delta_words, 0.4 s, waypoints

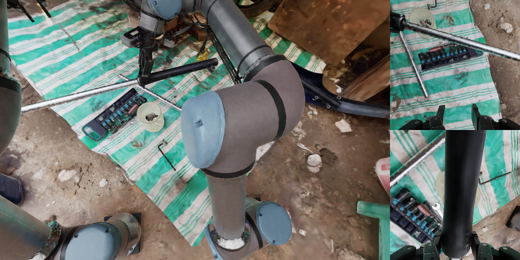R -179 504 462, -29 84 -45, 37 -34 -87, 44. L -448 315 511, -1 100 1, -80 0 -60, 40. Camera 766, 6 91 42, 100 -7 0

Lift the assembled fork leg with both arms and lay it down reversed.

R up 1 near 1 tipaway 4 ccw 32 tipleft 3 close 40 L right 0 tipaway 0 close 1
